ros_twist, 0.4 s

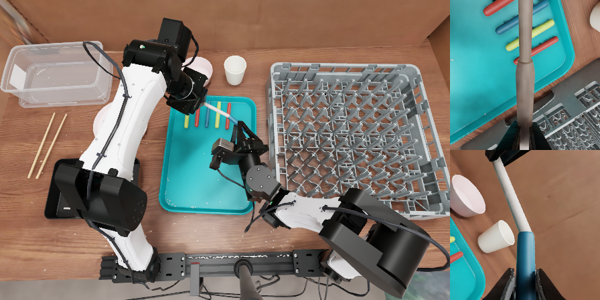R 349 -7 190, 98 19 -2, 11 -50 86, 13. L 416 94 210, 19 -32 -93, 81 -49 33, 8. Camera 70 35 793, 33 0 -94, -2 -100 -1

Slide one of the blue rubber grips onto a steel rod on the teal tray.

right_twist: {linear: {x: 0.001, y: 0.000, z: 0.013}, angular: {x: -0.41, y: -0.14, z: 0.00}}
right_gripper: {position: 0.000}
left_twist: {linear: {x: -0.009, y: 0.002, z: -0.003}, angular: {x: -0.01, y: 0.08, z: 0.08}}
left_gripper: {position: 0.000}
